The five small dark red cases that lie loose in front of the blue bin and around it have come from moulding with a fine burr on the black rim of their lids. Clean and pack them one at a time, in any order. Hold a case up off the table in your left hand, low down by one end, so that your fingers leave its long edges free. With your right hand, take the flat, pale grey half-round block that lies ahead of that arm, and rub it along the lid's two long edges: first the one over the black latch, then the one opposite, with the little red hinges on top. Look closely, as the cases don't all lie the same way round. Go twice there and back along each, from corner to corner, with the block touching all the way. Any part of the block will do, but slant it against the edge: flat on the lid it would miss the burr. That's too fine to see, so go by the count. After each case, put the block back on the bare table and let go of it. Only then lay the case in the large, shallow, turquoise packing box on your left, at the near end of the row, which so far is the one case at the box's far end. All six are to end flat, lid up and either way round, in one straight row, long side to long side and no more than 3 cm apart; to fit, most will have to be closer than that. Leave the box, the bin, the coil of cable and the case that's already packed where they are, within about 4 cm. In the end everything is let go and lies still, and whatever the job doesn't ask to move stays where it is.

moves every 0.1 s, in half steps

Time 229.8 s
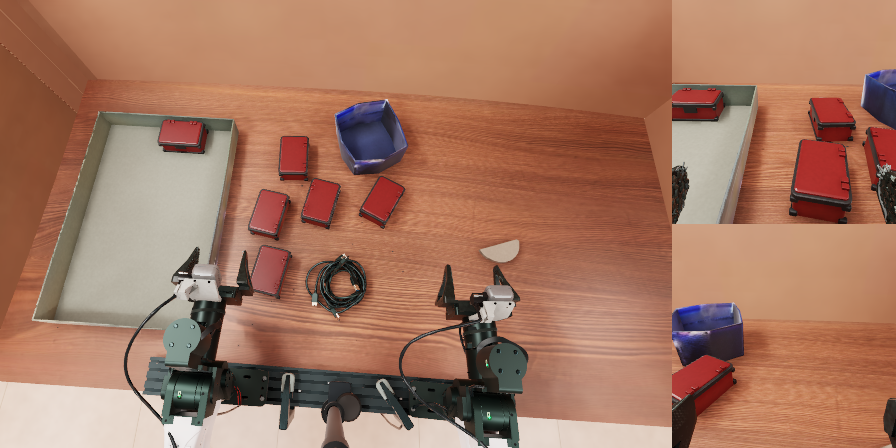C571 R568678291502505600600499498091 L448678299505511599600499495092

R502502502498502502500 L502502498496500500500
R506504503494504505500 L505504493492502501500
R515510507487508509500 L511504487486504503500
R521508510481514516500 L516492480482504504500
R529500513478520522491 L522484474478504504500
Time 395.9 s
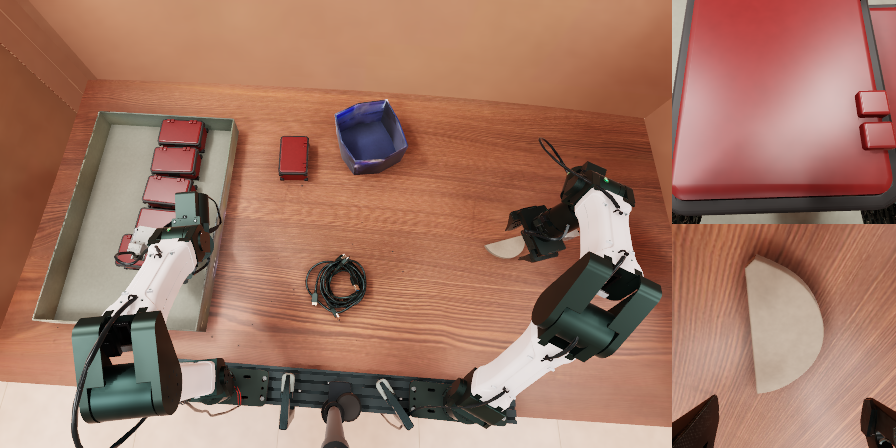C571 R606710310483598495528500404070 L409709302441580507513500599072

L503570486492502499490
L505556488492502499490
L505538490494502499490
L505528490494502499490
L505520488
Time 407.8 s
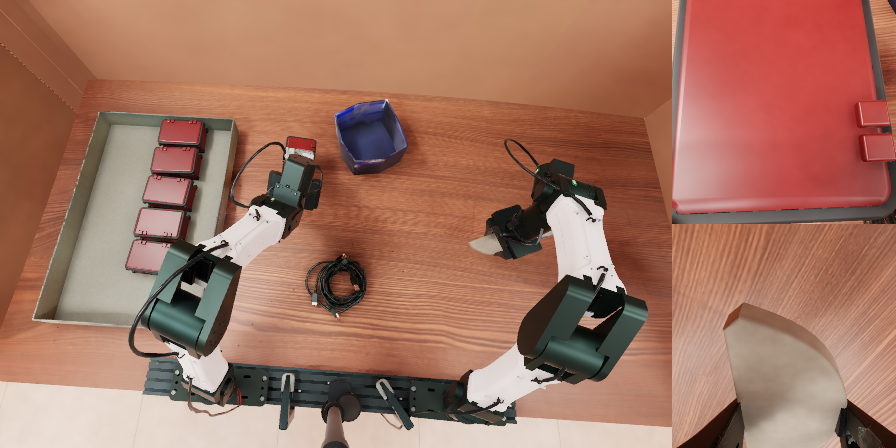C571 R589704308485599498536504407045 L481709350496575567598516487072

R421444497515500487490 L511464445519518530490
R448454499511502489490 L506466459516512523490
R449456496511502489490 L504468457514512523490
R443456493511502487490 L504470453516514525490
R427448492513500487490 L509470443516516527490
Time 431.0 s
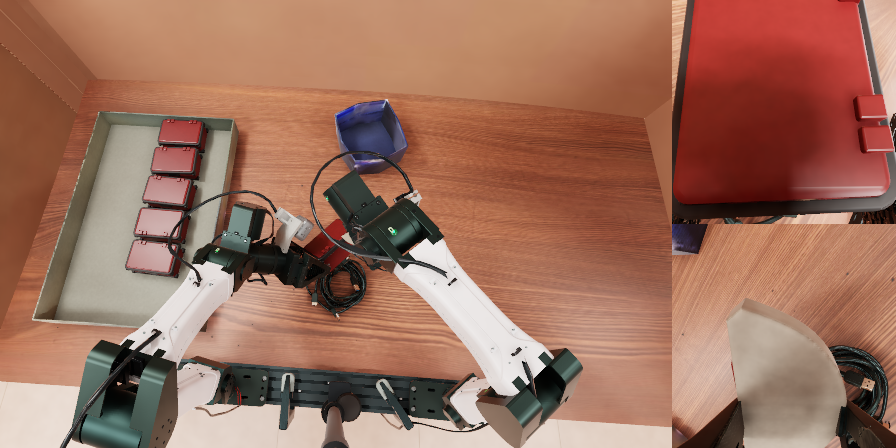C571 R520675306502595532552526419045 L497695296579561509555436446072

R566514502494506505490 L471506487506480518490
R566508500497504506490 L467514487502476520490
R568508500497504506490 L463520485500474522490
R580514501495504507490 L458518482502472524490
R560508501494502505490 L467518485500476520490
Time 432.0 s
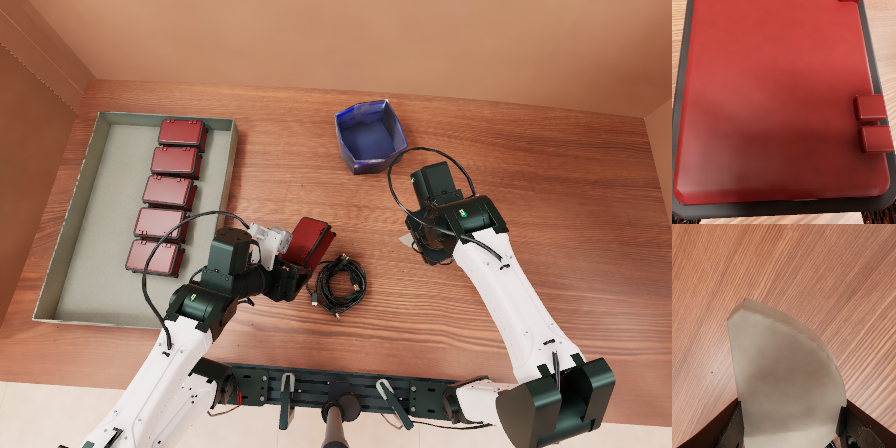C571 R549687307505598520544516412045 L485692294560572536579456458072

R562510502497502506490 L461524485500474524490
R577516503497504506490 L454522484502470526490
R558512501496502504490 L461522487502474522490
R554514501496500504490 L459524490502472522490
R561518505494502505490 L457524488502472524490
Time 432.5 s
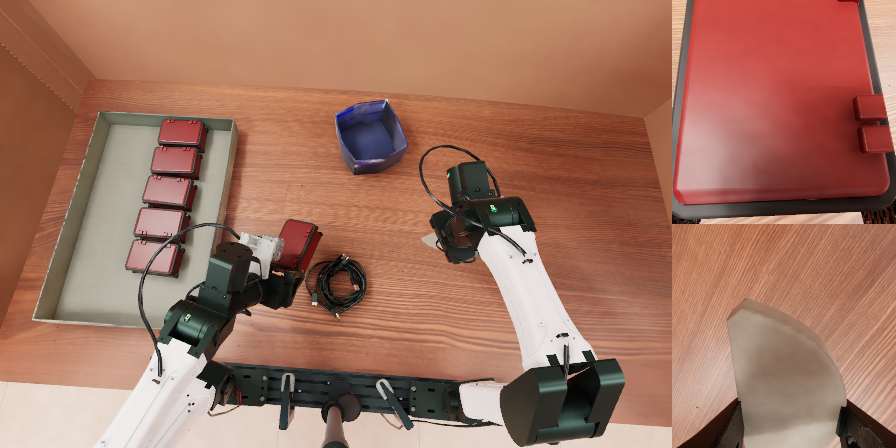C571 R562691308504598518541514410045 L480692292547575546588466467072

R577528503492504505490 L451522486502468526490
R558526503492502505490 L457520490502472522490
R556528501490502505490 L455520492504472522490
R563528504492502505490 L451522490504470524490
R577532507492504505490 L447520489504468528490
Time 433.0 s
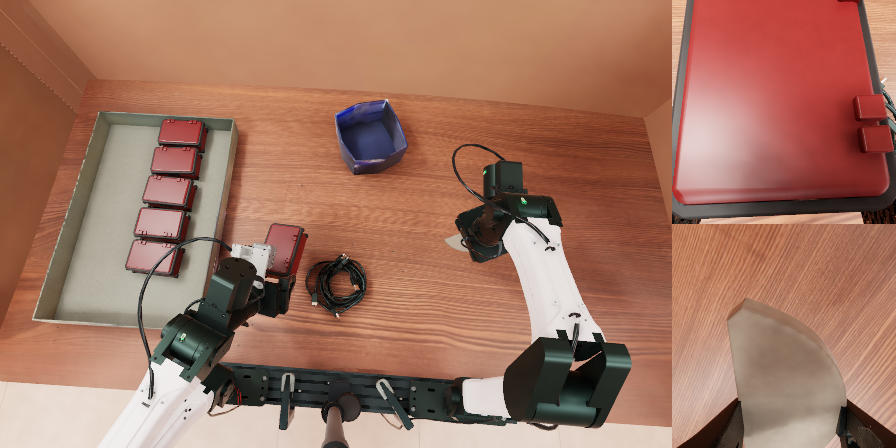C571 R577697308504599511537509407045 L475691289533577554594476477072

R559522507494502505490 L453518492504470524490
R557518507494502505490 L451518494506468524490
R565516512496504504490 L447516495506466526490
R580518519496506502490 L441516491508464527490
R564508520 L447512497508468523490
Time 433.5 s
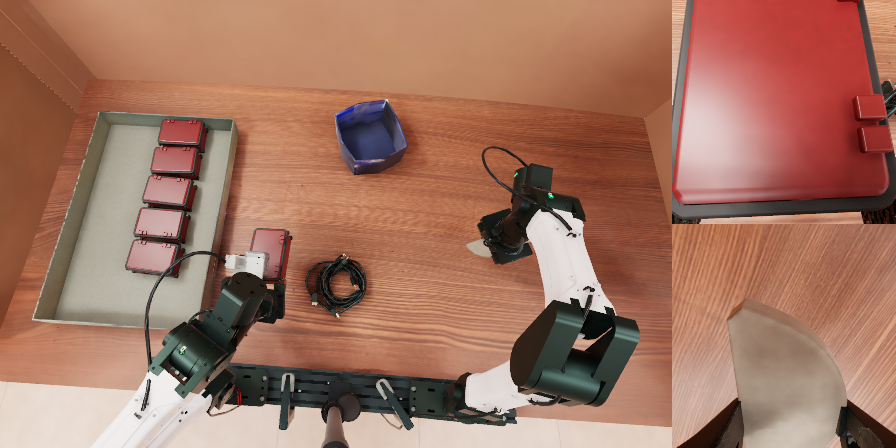C571 R590704307503600503533501406045 L469691287517578560599488489072

R562510523502502502490 L448510499508470521490
R564512522502504502490 L449510496508470521490
R568518522500504500490 L453510494508472521490
R554512519 L460508498510476519490
R544510520502502500490 L462506499510478517490
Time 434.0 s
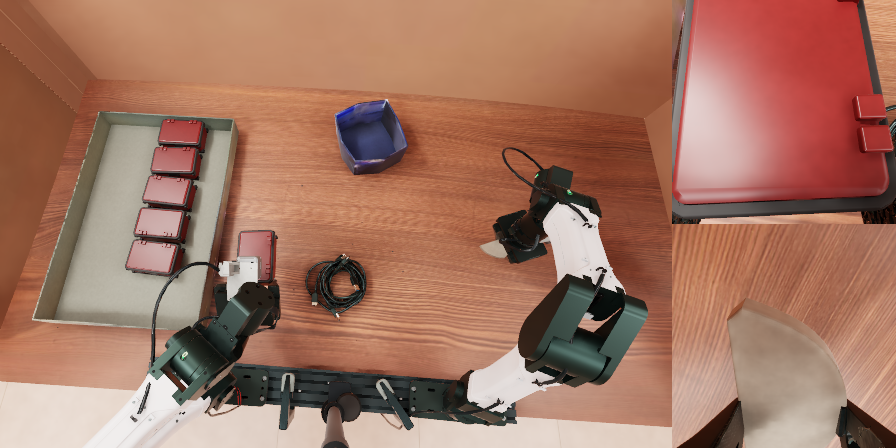C571 R600710308502600499532498405045 L464691286504576564600496499072

R538510519 L466506499507482515490
R534510517504504500490 L468508499505484514490
R529508513 L472508499505486512490
R527506514 L476508498503488512490
R526502516504504498490 L478508498503490512490
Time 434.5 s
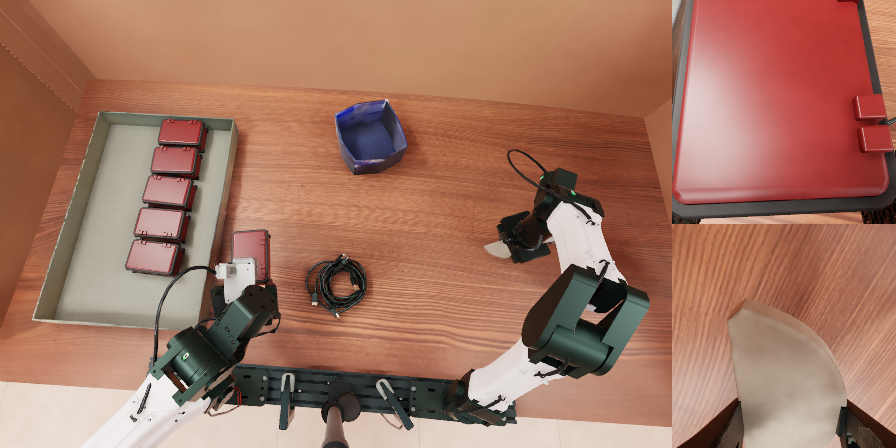C571 R603714309502600498531498405045 L462691286499575566600498504072

R521504514504504500490 L478508498503490512490
R517506515506504497490 L480508500503492512490
R517506513506504497490 L480508500503492510490
R515504507 L484510499501494510490
R510504499 L488508499501496508490
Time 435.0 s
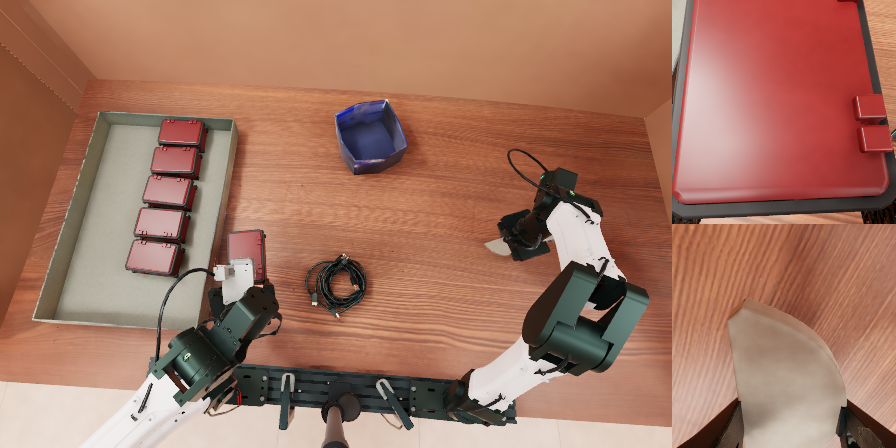C571 R605716311503600500531500405045 L460691286494574567600501507072

R510502497 L492506499
R510502497 L496504498
R510502497
R510502499
R510502499
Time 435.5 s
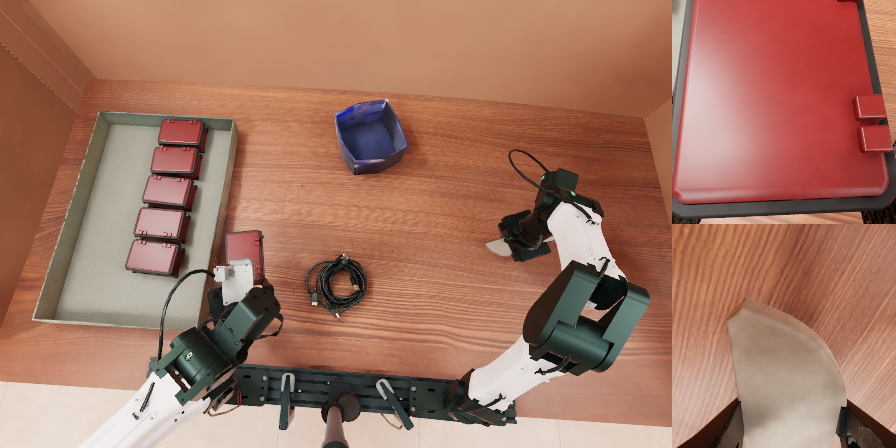C571 R605716310503600500531499405045 L459692286492574567600503508072

R506500499
R504498502
R502496504
R502496504
R502496504
R502496504
R502496504
R500496504
R500496504
R500498504
hold
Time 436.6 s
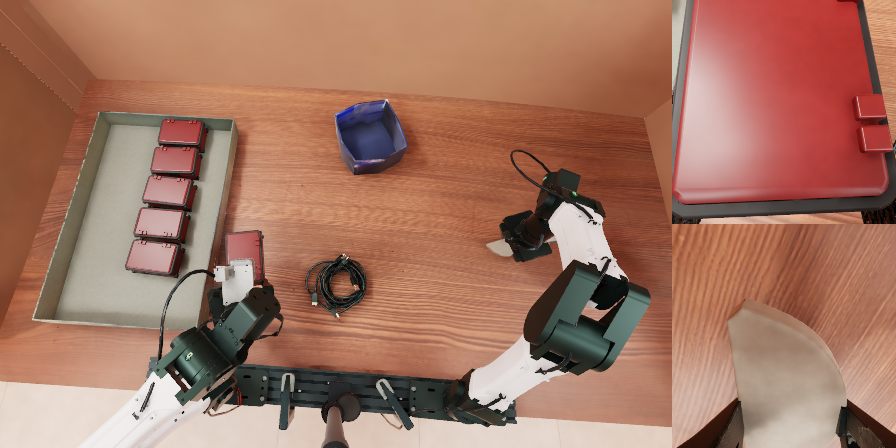C571 R606716310503600500530499405045 L459692286492574567600503508072

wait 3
R500502500 L496500500500496498490
R500506500500500502490 L492500499500492498490
R500516500498500504490 L478502498498482498490
R500526498497502506490 L464502499500472498490
R500532500497502508490 L450500500502460498490
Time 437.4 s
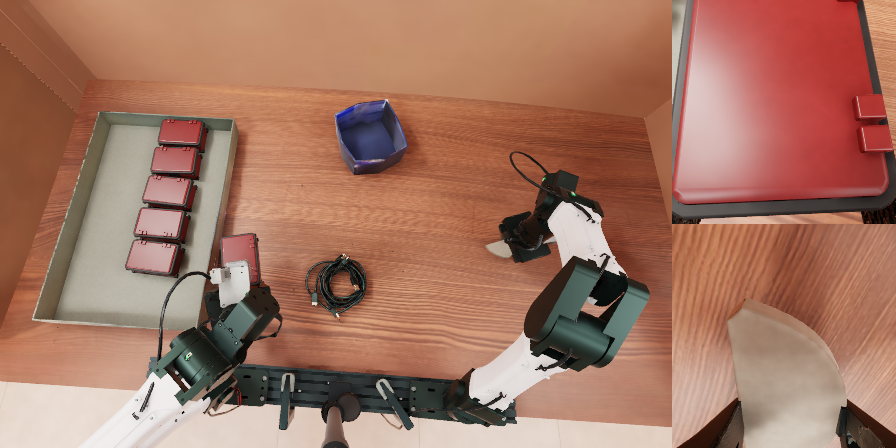C571 R606719310502600498529497404045 L456693284488576564599503515072

R498532500499502510490 L438498502502450498490
R498524502501500510490 L432498502502444498490
R496516502503500508490 L432496502504442498490
R494508503503498506490 L432492504506444497490
R494504503 L432490504506444497490
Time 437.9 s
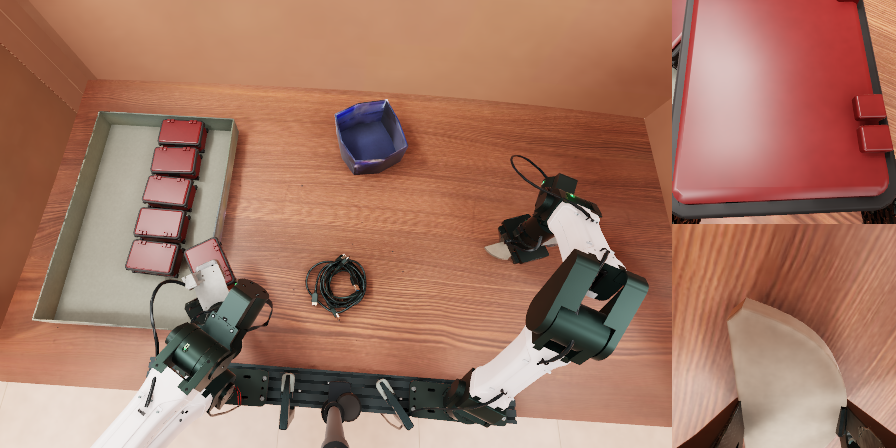C571 R607722310499600497528498404045 L443695283468578555588503547072

R494504499501498506526 L432490502506444497490
R494504501500498504526 L434490502504444500490
R494504501500498504522 L434486502506446499490
R494504501 L434484504506446499490
R496494498 L436480506508446499490
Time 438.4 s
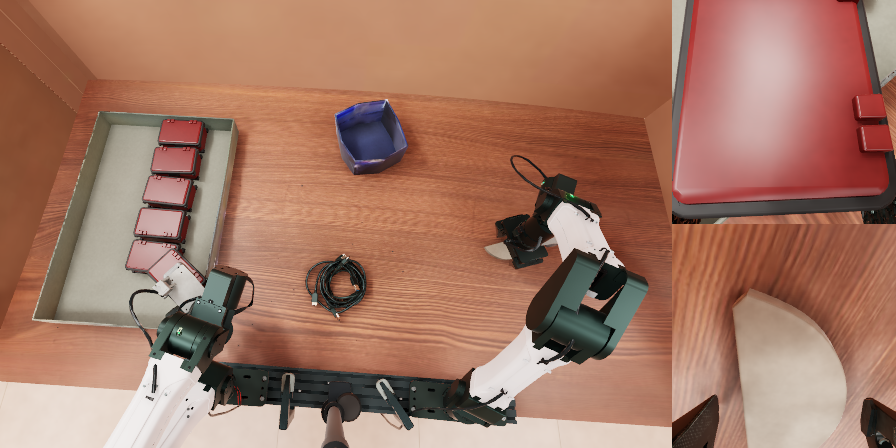C571 R606723310498600497528498404070 L429698280452579538566504575072

R498482498 L436480508506448499490
R498452498500498500507 L439480509508450501490
R500426500502500500507 L441480511508452501490
R503424506 L455478512510464501490
R505408510510500495511 L457478512510466503490
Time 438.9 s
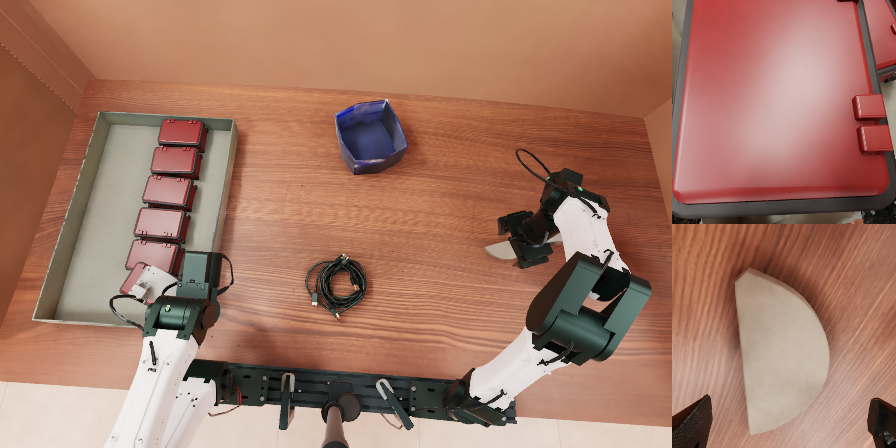C571 R606716309495600494529496404079 L419699278444580520541506591072

R505402508510500495511 L457478512508466503490
R505402508510500495506 L455478514508466503490
R505422508510500495500 L463478515508474503490
R502436504508500495500 L463486513509474505490
R502444500506500497500 L461490516509474505490
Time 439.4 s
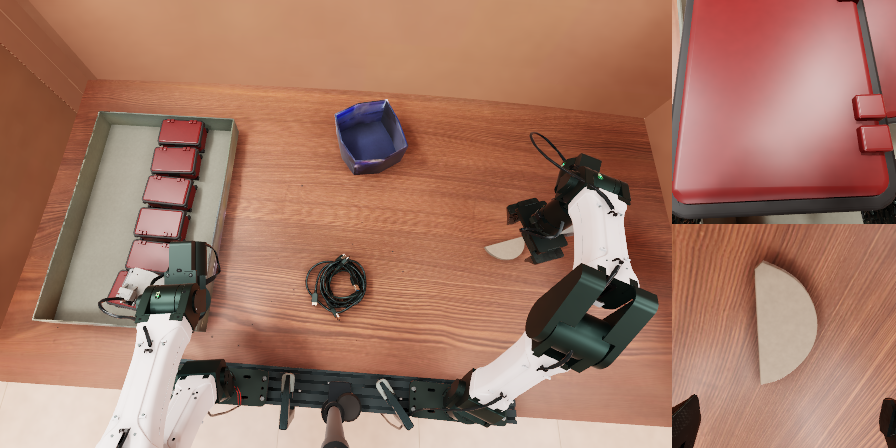C571 R606704310496600495529496404087 L413700277442581509524506597072

R502448500508500497500 L463494513509474505490
R502458502508500495500 L469494513509480505490
R500466500508500495500 L475494514509486505490
R500470498506500495500 L479498512507488505490
R500470498506500495500 L481502508503490506490
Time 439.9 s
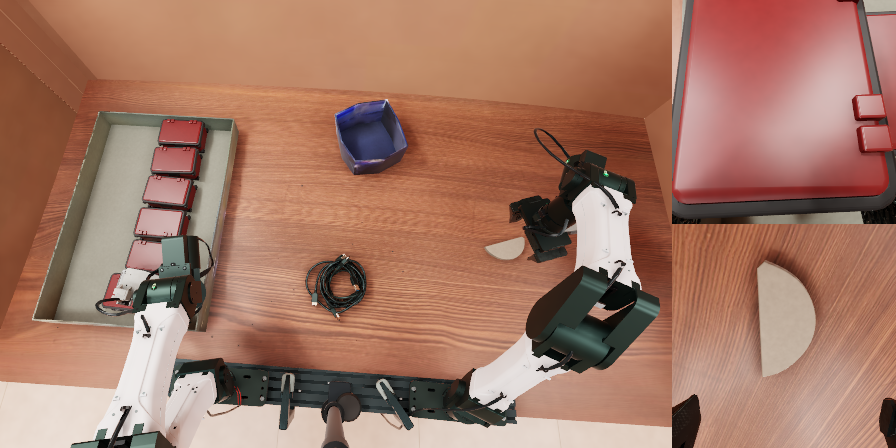C571 R606702310496600495529497404087 L410702279441581506515504599072

R500470498506500495500 L482500504503490506490
R500470500506500495500 L484504501503492506490
R500476500506500495500 L484508499501494506490
R500486500 L486508497498494504490
L488504495498494504490
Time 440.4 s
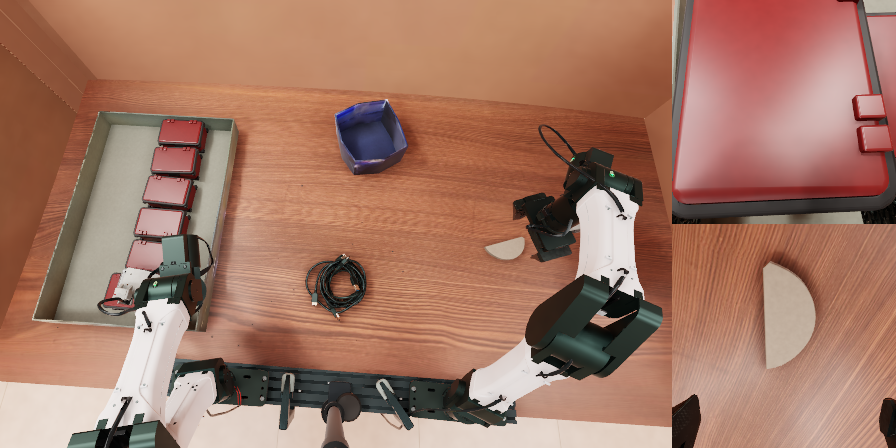C571 R606697310497600499529500404087 L409703279441580505513503599072

L488500497500496504490
R500504498 L488498497500496504490
R500504498 L488498497498496504490
L488496497500496504490
L490496499
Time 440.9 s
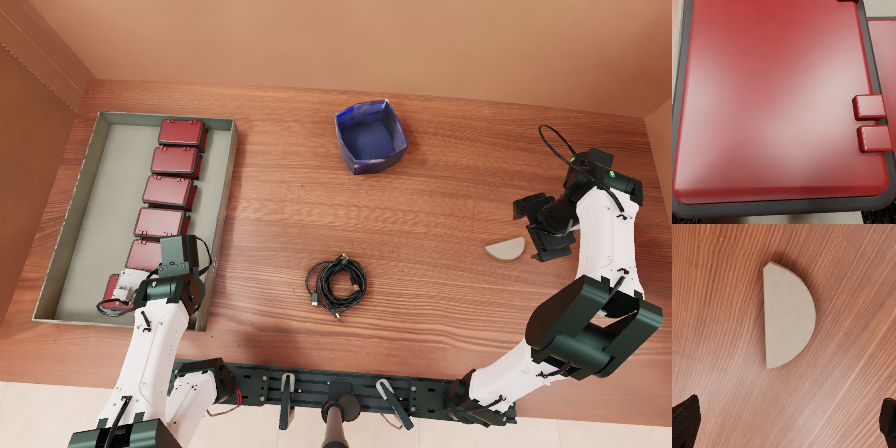C571 R606697310497600499529500404087 L408703279440580505512503599072

R500504498 L494498499
R500504498
hold
hold
hold
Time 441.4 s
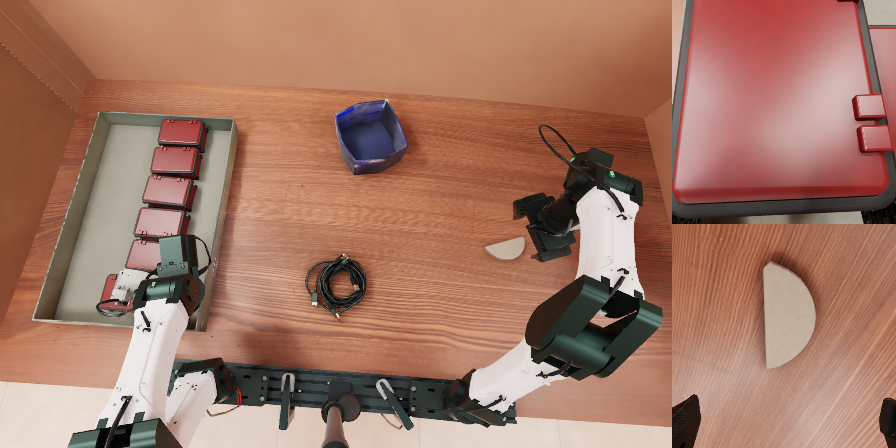C571 R606697310497600499529500404087 L408703279439579505511503599072

hold
L500508500
L500516502
L500536502
L500552502
L500562500
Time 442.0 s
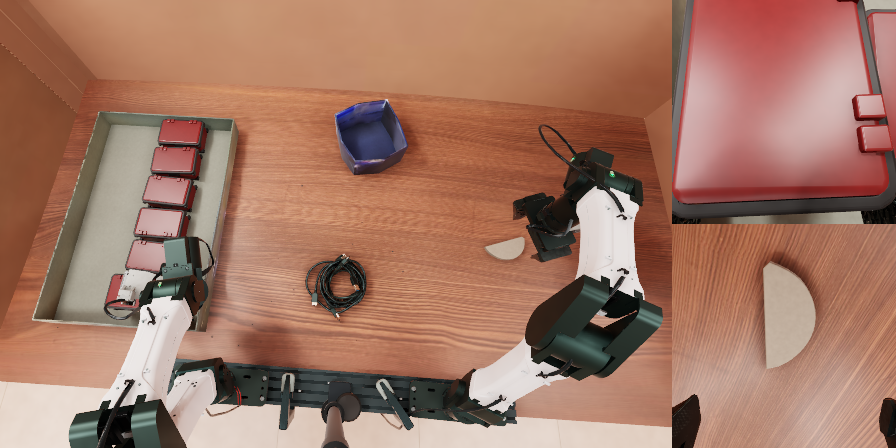C571 R606697310497600499529500404087 L407709280439579506511501599072

L502564502
L502552502
L502540502
L502524504
L502516502
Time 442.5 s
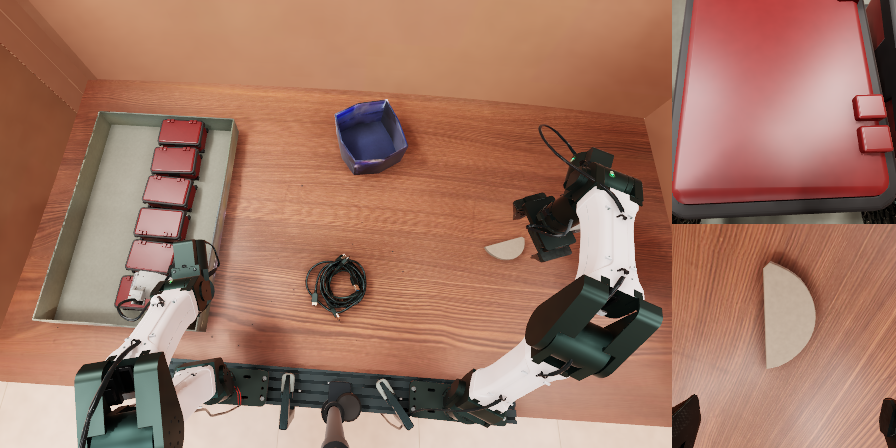C571 R606697310497600499529500404087 L407718282439579505511502599072

L504510500
L506508499
L508508499
L508508499
L508508499
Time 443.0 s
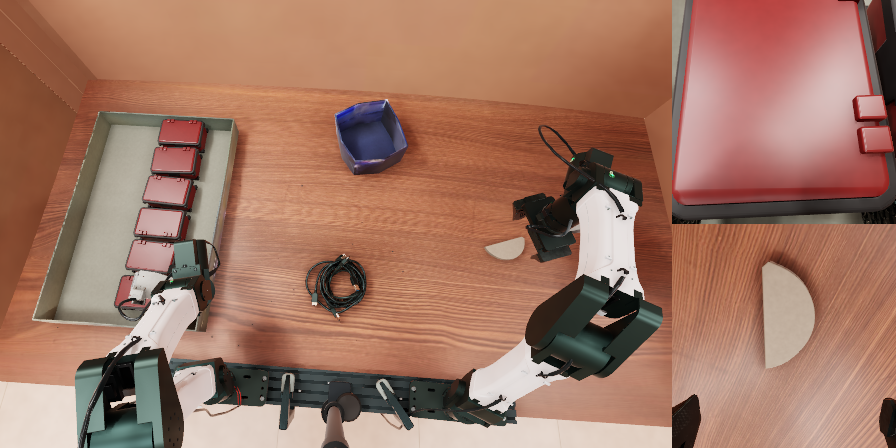C571 R606698310497600499529499404087 L407718282438578505511503599072

L508508499
L508506499
L506506499
L506506499
L506506497
L506506499
L506504497500500498514
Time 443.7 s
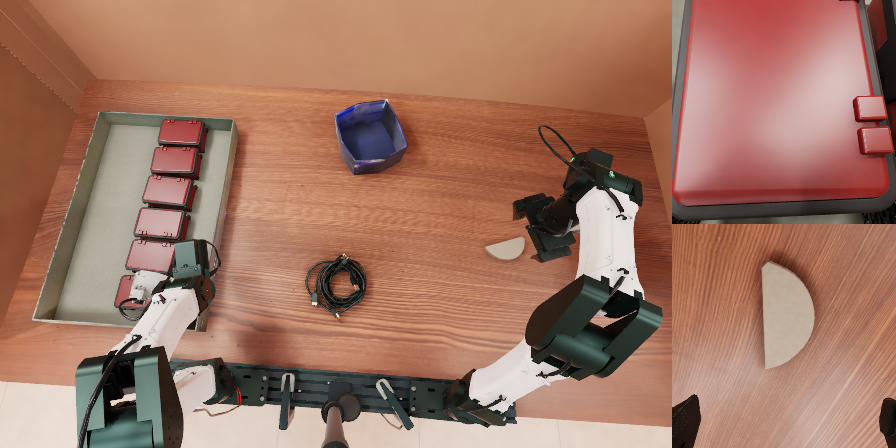C571 R606698310497600498529499404087 L407719282438578504511503599072

L504504498500500498510
L502502498500500500509
L496494504
L494492503
L494492503
L493474513505500506500
L492456521509500505500
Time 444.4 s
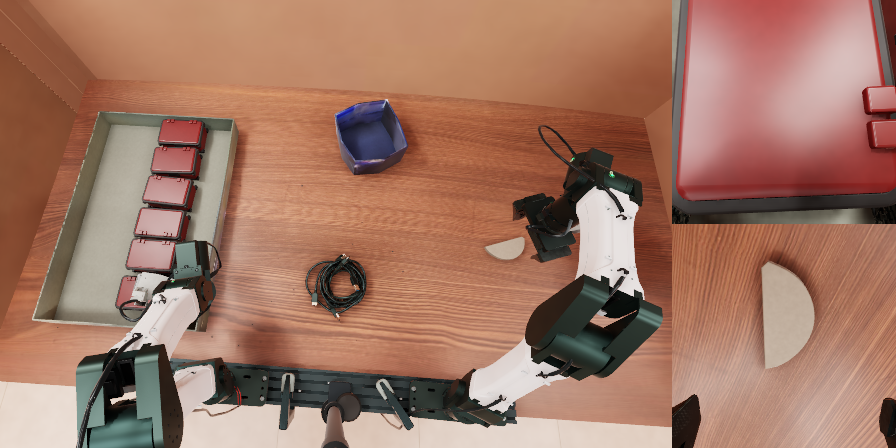C571 R606698310497600498529499404087 L408720281440580504511503599082

L494428527510500505500
L497406528510500505500
L513386529512500505500
L529376530516500505500
L549378528518498504507
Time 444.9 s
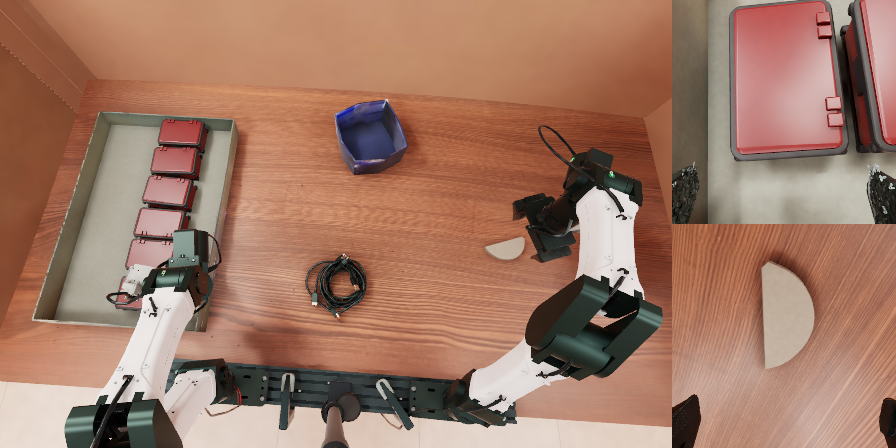C571 R606698310497600498529499404087 L412703280441580502514508599084

L562386525520494504507
L546422522520492504506
L526454520520488502500
L513476511512490503500
L513480509508494503500
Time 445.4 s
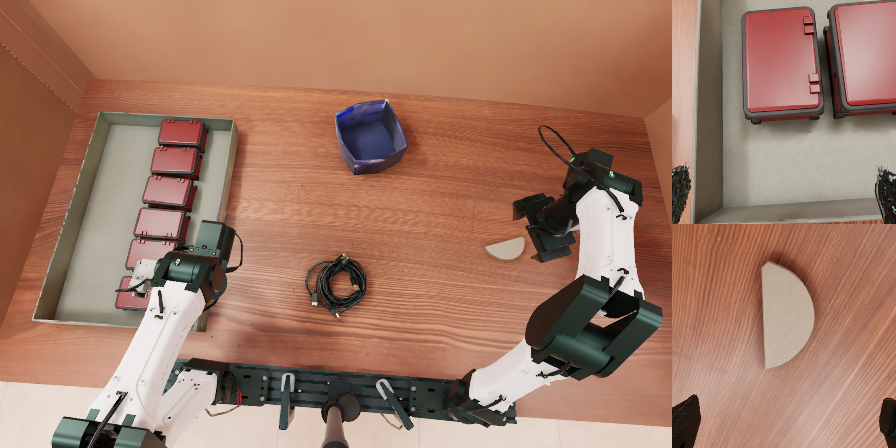C571 R606698310497600498529499404087 L421693280440580503513506599090

L507482513508496503500
L501482516508496503500
L499482516508498501500
L499482514508498501500
L499482514506500501500
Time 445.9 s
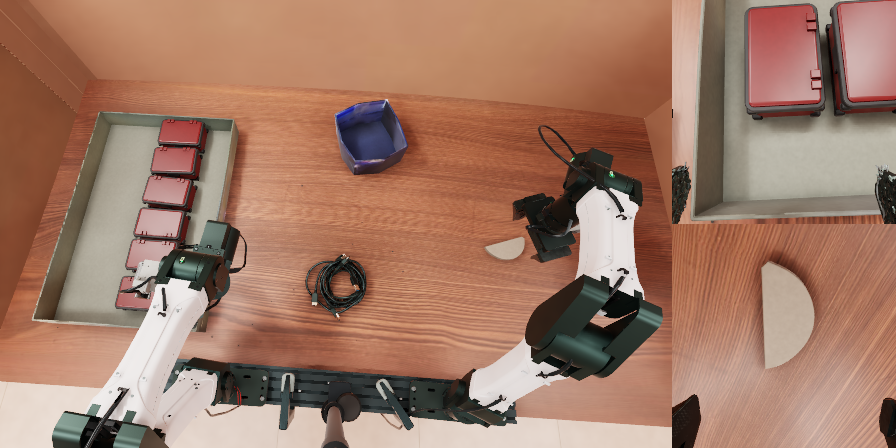C571 R606698310497600498529499404087 L421692280440580502511505599090

L499482514506500501500
L499486512506500501500
L499492506
L498496502
L498496502
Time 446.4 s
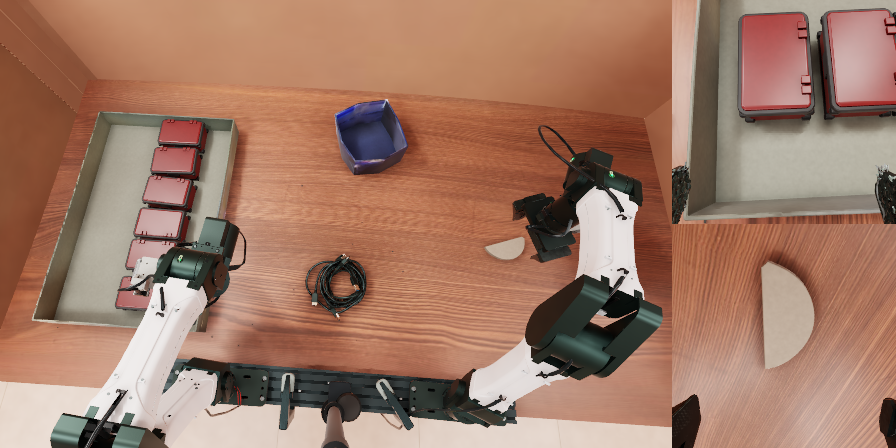C571 R606698310497600498529499404087 L421691282439579504511503599090

hold
hold
hold
hold
hold
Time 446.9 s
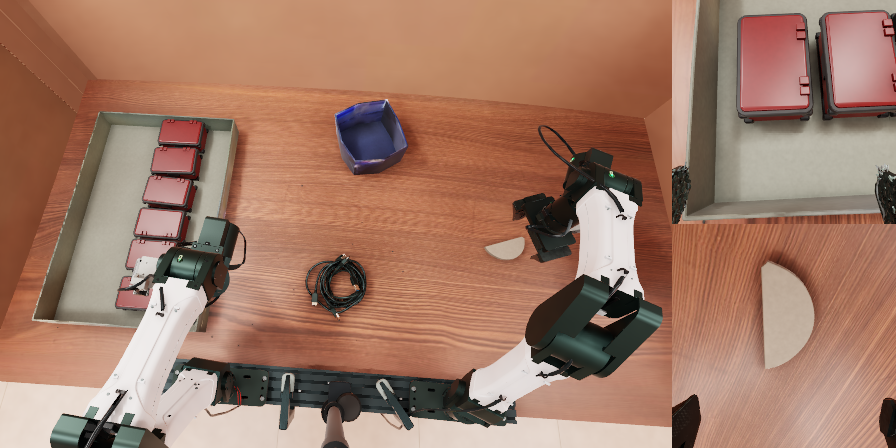C571 R606698310497600498529499404087 L421690282439579505511502599090

hold
hold
hold
hold
hold
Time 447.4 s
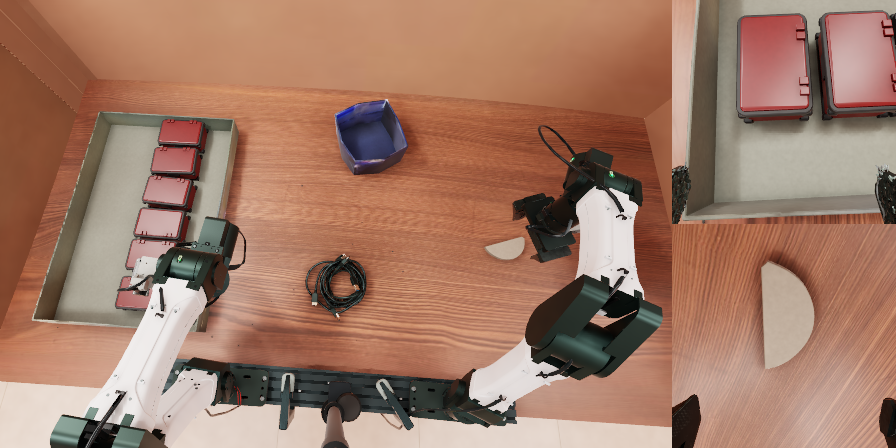C571 R606698310497600498529499404087 L421690282439579505511502599090

hold
hold
hold
hold
hold
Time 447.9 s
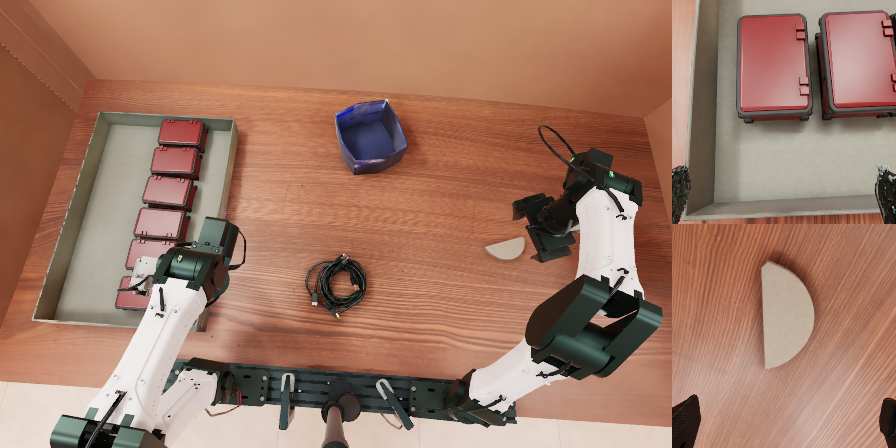C571 R606698310497600498529499404087 L421690282439579505511502599090

done
